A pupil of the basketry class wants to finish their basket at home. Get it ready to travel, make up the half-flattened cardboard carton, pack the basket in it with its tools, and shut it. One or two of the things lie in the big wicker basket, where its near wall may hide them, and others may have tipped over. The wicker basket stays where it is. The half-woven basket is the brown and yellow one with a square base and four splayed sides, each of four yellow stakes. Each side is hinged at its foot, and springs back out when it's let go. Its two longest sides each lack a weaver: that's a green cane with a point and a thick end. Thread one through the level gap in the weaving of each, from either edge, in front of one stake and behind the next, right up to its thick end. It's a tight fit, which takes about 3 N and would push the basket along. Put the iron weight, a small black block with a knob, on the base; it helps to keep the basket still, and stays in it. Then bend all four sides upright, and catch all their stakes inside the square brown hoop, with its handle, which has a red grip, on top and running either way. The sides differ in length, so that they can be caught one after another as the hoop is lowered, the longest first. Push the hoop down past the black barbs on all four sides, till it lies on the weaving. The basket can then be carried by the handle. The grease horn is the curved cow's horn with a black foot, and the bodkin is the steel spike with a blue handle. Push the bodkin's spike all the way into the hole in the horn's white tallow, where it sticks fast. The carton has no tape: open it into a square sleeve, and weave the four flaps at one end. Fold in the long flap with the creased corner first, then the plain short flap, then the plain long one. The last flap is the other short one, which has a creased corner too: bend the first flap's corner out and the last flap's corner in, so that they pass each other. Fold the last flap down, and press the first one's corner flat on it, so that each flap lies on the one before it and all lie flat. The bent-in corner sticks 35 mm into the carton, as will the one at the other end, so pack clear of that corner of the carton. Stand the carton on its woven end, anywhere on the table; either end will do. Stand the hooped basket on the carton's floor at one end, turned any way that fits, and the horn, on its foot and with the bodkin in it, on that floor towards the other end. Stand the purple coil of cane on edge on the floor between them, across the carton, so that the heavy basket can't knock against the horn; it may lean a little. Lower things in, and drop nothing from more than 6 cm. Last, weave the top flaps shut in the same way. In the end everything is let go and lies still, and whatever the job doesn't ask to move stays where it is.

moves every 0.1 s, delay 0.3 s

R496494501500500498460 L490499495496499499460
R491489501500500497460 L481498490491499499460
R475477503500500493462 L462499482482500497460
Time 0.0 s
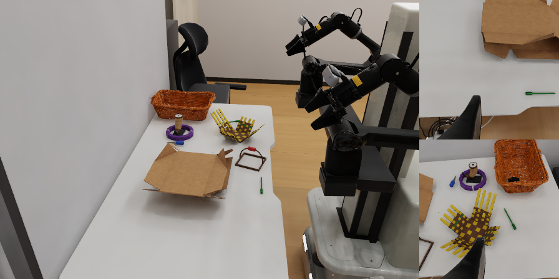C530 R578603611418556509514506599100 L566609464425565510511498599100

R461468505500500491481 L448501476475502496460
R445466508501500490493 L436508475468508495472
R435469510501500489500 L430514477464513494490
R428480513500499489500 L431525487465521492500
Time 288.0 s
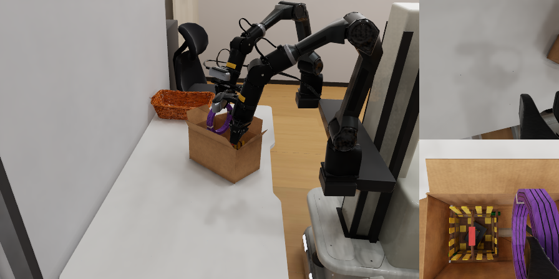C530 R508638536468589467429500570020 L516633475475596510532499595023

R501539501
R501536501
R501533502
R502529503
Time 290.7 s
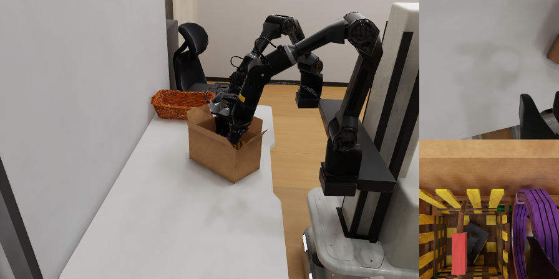C530 R508665535468589467429500570020 L516633475475596510532499595023

R498494496
R497485496
R498478497
R499465498
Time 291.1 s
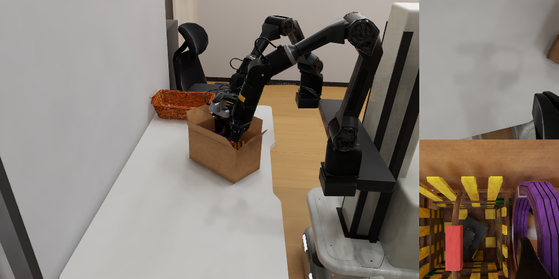C530 R509668536470590468429501570032 L516633475475596510532499595000

R501453499499500501500
R507444502
R513440505500501501500
R526442510
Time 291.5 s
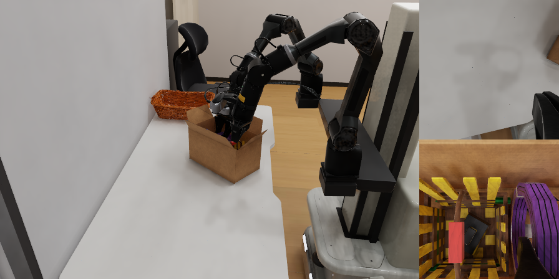C530 R509662537470590468429501570032 L516633475475596510531499595000

R537446514
R548457517500500501500
R553467517
R552480516
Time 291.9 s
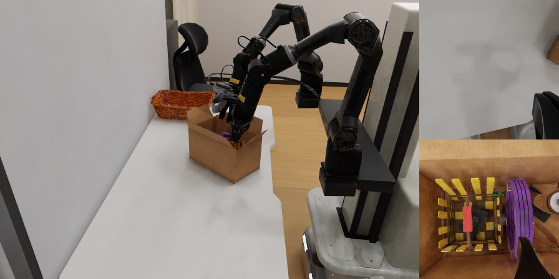C530 R516646542470590469431501572032 L516633475475596510531498595000

R550488514499499501500
R537501506
R526511499498500502500
R510518489497500503500
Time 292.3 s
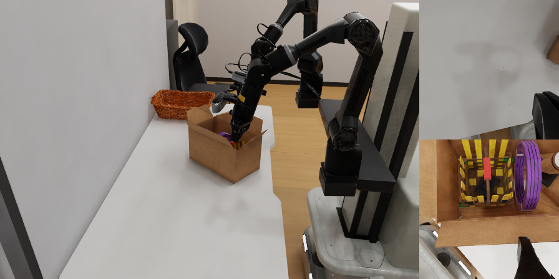C530 R534641550472592472432501573032 L516633475475596510531498595000

R499520483497500503500
R489513480497499503500
R483503478498498503500
R477492474498498504500
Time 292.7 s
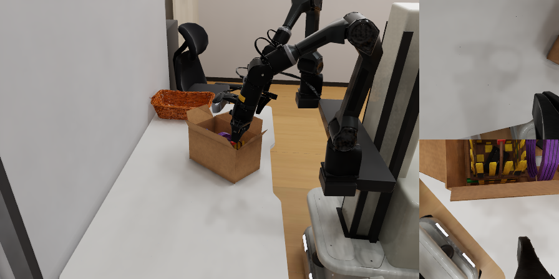C530 R541649550472592472433502574032 L516633475475596510531499595000

R472487470497498504500
R478488475498498503500
R485490480
R483495477
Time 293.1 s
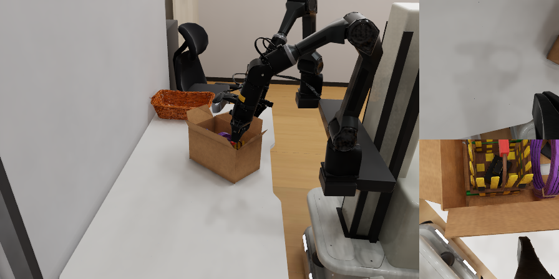C530 R534652545470591471433502575032 L516633475475596510531499595000

R476498471498499502500
R473503467497499503500
R473507467497499503500
R478508472496499504500
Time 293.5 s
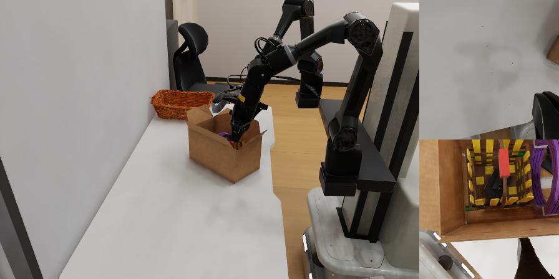C530 R530654540472592473433501574032 L516633475475596510531499595000

R483509477497499503500
R491505484498499502500 L505505505
R496503490 L510509510500501499500
R501502494 L521519521501502498500
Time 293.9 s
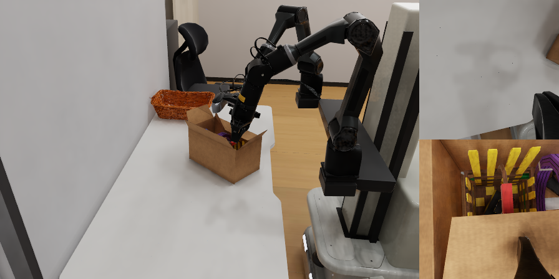C530 R522658533470591471433501574032 L516633475475596510531499595000

R502501495 L528525530502503498500
R502494496 L533529535502503498500
R502487497 L534530536503502498500
R499470502501497501500 L533530536503502498500
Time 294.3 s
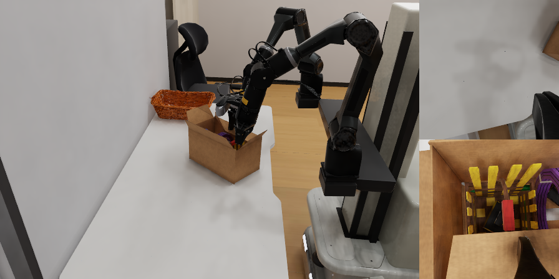C530 R521658532469591471433501574032 L522639481478597510532497595000

R496452508502496502500 L533531536503502498500
R484444518504493505500 L531528534502502498500
R471444527505490507500 L528525532502501498500
R473456526505490507500 L521519527
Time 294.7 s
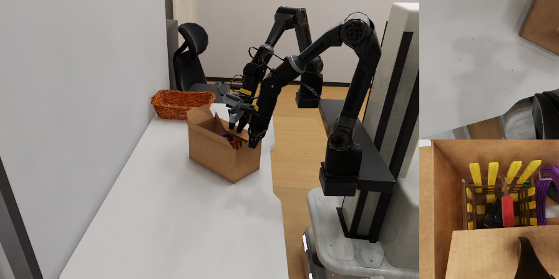C530 R522654534471592473431500573032 L534649492482597513535494593000

R479466520504492505500 L516515522501500498500
R489476508502495504500 L509509513
R494481500500497503500 L505504506
R497483496498498503500 L503502503
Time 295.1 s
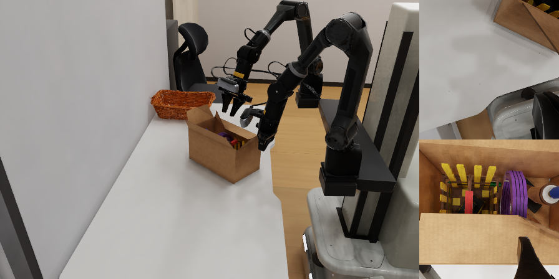C530 R514643544469592476425492566032 L542656501483598514536492593000

R497483495498498503500 L502501502
R497484495498499503500 L502501501
R497484495498499503500 L501501501
R497487495
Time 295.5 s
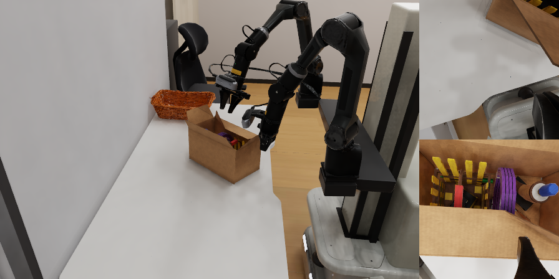C530 R514642545470592477424491564032 L543657502484598515535492593000

R499492496
R501496498
hold
hold
